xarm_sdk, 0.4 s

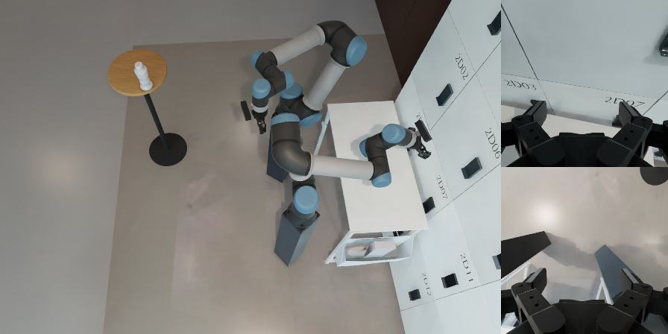R 196 -49 313, 1 -1 -100, 21 -98 1, 85. L -517 164 404, -75 -14 -65, -18 98 0, 85. Camera 301 950 1838, -3 -45 -89, -100 7 0
right.set_servo_cartesian([196.4, -49.1, 313.3, 179.2, -0.6, 12.1])
right.set_gripper_position(849)
left.set_servo_cartesian([-517.2, 164.4, 403.8, 179.9, -49.6, -169.5])
left.set_gripper_position(850)

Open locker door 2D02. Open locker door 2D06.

right.set_servo_cartesian([196.3, -49.2, 313.1, 179.2, -0.5, 12.1])
left.set_servo_cartesian([-594.5, 298.6, 429.4, 180.5, -59.6, -180.3])
